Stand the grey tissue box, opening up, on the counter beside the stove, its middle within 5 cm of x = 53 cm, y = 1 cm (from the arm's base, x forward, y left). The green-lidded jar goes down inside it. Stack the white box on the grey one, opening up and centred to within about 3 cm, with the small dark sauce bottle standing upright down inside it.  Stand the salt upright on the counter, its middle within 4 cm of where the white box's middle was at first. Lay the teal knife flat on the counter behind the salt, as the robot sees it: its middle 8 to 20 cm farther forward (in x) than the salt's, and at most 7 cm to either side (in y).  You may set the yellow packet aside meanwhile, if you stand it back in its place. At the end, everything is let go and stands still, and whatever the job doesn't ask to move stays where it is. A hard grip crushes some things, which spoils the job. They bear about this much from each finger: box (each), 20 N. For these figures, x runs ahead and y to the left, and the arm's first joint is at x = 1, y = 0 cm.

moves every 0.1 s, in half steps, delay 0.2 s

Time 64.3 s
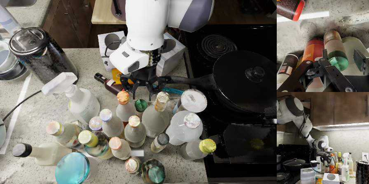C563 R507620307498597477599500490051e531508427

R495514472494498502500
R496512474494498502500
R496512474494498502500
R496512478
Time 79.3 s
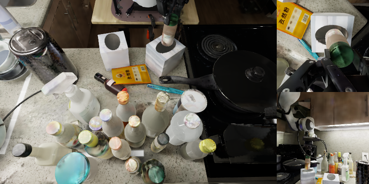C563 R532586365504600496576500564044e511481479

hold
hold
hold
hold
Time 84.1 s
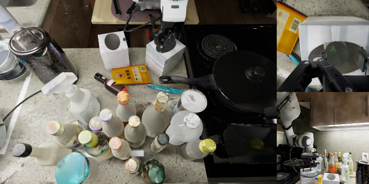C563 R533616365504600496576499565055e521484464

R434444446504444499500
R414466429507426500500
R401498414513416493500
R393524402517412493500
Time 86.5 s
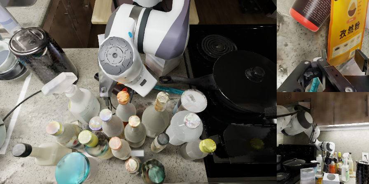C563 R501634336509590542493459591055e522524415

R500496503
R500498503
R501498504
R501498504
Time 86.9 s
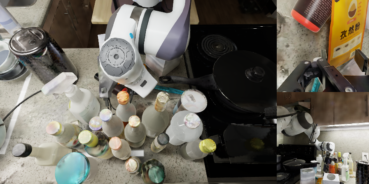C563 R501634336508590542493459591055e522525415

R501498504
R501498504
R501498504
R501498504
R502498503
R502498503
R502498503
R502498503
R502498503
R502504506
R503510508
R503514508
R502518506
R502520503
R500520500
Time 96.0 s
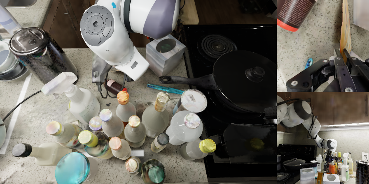C563 R499627342519594529496471596009e519509425

R517470517455516486491
R518470519455516486491
R522474516467512489491
R522478514481506491491
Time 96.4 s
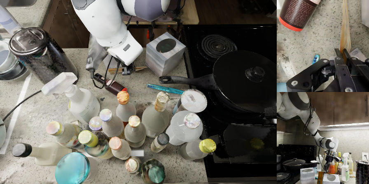C563 R498625343524597510502489599009e518501433

R519480506490502493491
R516484496493500493491
R513486488494500495491
R511488487494500495491
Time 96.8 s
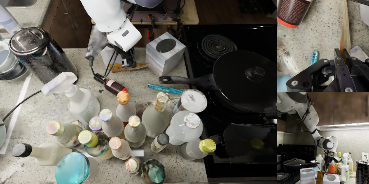C563 R499624346526597504505495600008e518496438

R509488489495500496492
R504490492
R500494497
hold
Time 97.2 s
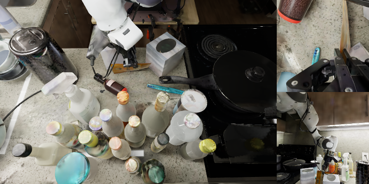C563 R501622345527596501505497600008e517496439

hold
hold
hold
hold
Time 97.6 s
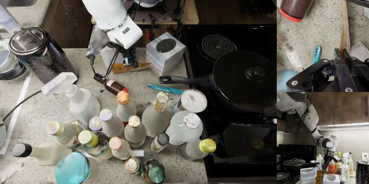C563 R501622345528596501505498600008e517496439

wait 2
R500496493
R501492487
R504494478500506503492
R507494468499510506492
R508500463500516507492
R509504461501520509492
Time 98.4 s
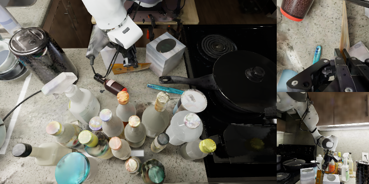C563 R501621343527596499506499600008e517496439

R507510465503516508492
R505516469502512506493
R500522473504508505493
R498526474504506505493
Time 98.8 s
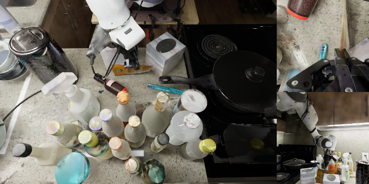C563 R503621341526597497511500599007e518496439

R498524477504506505493
R499520478504506505493
R500514480502506503493
R500510480502506503493
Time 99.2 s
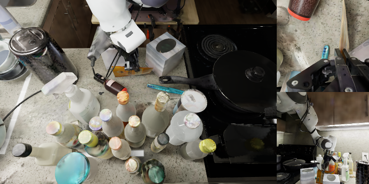C563 R503623340525597497511500599007e518497438

R500510480502506503493
R499510481504504502493
R501510484
R500508490
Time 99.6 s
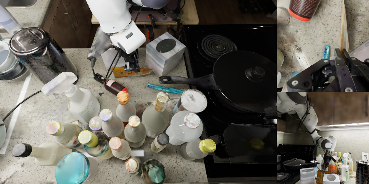C563 R503623339525597497513500599007e518497437

R499506496
R498506504
R497506507
R496506508
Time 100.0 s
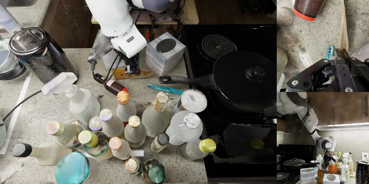C563 R503624337524597497514499599007e519498436

R496506508
R497504507
R497504507
R499504508501500502517
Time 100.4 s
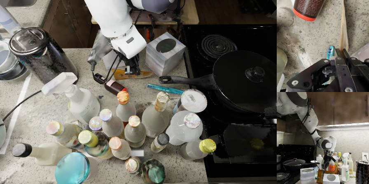C563 R503624337524597498514499599007e519499435

R499502513501500502517
R491508514503498493517
R482510513505496486509
R474504509505494479500
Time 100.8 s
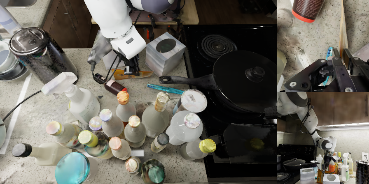C563 R502626338525597500514496599023e518500434

R467496502503492473500
R464490494503490470500
R500500500500500500500
R500500500500500500500
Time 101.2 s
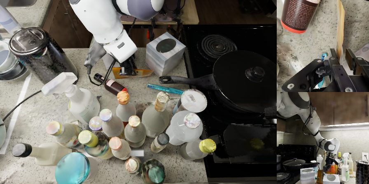C563 R498628342533594505512490599024e517502432

R514496499
R509490499
R502486499
R500484497
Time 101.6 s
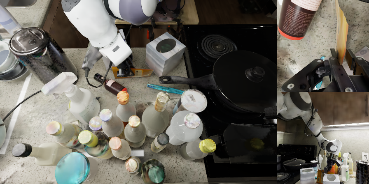C563 R498630342533594507512488599024e516503430

R500484497
R500484497
R500484500498500497500
R497488502
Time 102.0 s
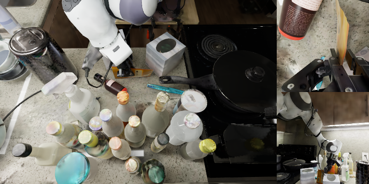C563 R498629341533594506512489599024e515503430

R492492506500500493500
R490496507500498490500
R490498507502496486500
R492496506503494483500
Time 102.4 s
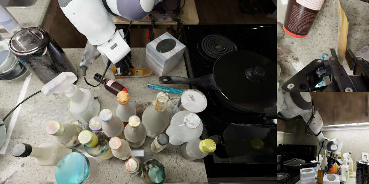C563 R496627341534594505513490599024e514502431

R491496501502492482500
R492496496499492481500
R493500493499492481500
R494502492499492481500
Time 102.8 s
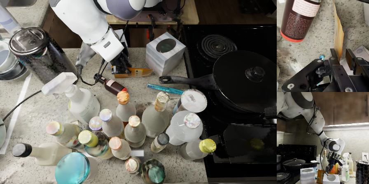C563 R493626343539592506512488599024e511503431

R495506489500492480500
R493508487500492480500
R492508486500490480500
R492510486499492481500
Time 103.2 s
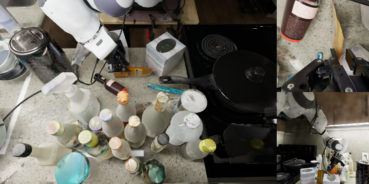C563 R491624344545589508510487599024e508504431

R494510485499492481500
R497510485498492484500
R499510486498492487500
R504512485497494490500
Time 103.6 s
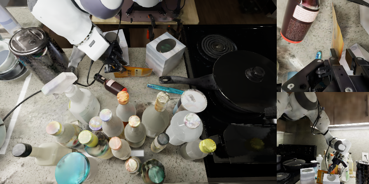C563 R489624344549587509508486599024e506505430

R508512487497494490500
R509512489499494491500
R509512489499494491500
R503512490498496494500
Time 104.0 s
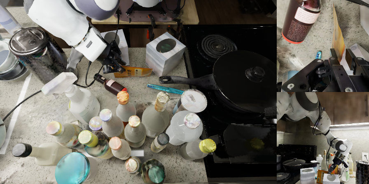C563 R490624343550586509507486599024e505506429

R500510493
R498506497
hold
R498496501
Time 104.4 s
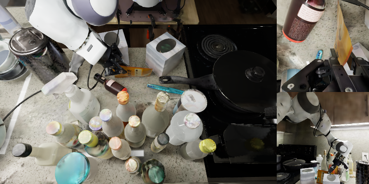C563 R490626342553585509505486599024e505508427

R498494501
R500496503
R501498504
R502498503
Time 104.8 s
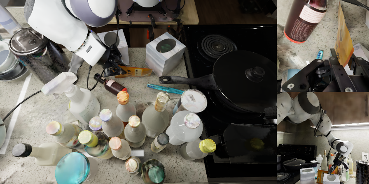C563 R490625341553585509505486599024e504509427

R502498503
R502498503
R502498503
R502498503
R502498503
R502498503
R502498503
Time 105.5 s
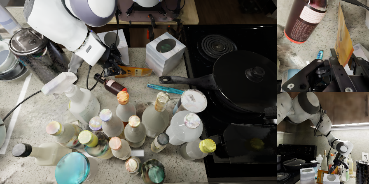C563 R490625341552585509505486599024e504509427

R501498504
R501498504
R502498503
hold
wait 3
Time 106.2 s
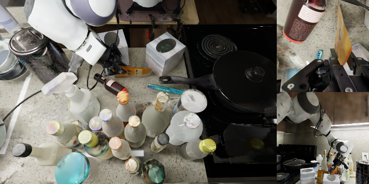C563 R490625342553585509505486599024e505508427

hold
hold
R499502498500500500476
R499502498500500500476
R499502498500500500478
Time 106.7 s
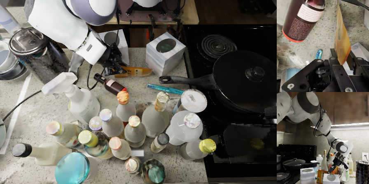C563 R490625342553585509505486599017e505508427

R499502498500500500487
hold
hold
hold
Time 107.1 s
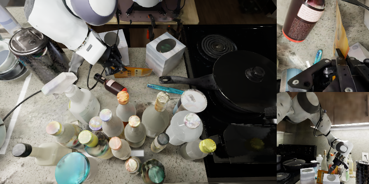C563 R490625342553585509505486599004e505508427

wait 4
R499498498
R499496498
R499490498
R499486498
R499482498
R499478498
R499480498
R497482500
R498486501
R498488501
R500488503
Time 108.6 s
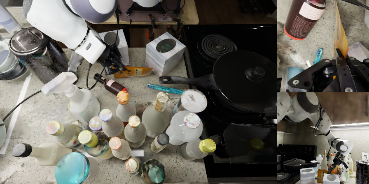C563 R490624342553585508505487599004e505508428

R500488503
R500488503
R500490503
R498494504
R497498502
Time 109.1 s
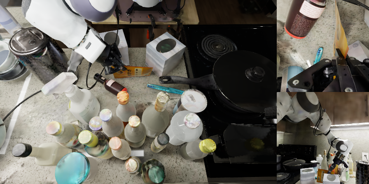C563 R490622341553584508505487599004e505507428

R497502502
hold
hold
hold
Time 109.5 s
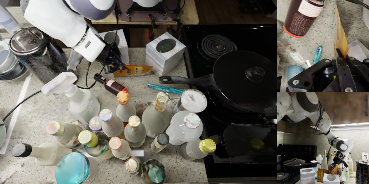C563 R490622342553585509505486599003e505507428

hold
R499500498500500503496
R499496498
R500490497499498508496
R502484499498498511496
R503474498497496517496
R505470496497496520496
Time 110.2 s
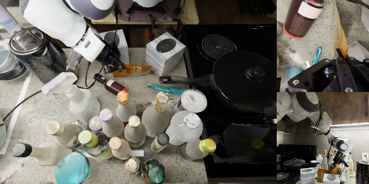C563 R489621342551585510504486599003e505506429

R503468498494496522497
R503468500494496522497
R504470505493496525497
R504472509493498525497
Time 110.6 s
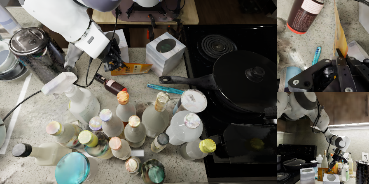C563 R489616341543590511502486599003e508504431

R504472509494496526497
R505474511493496527497
R507476510493496527497
R507480510491496529497
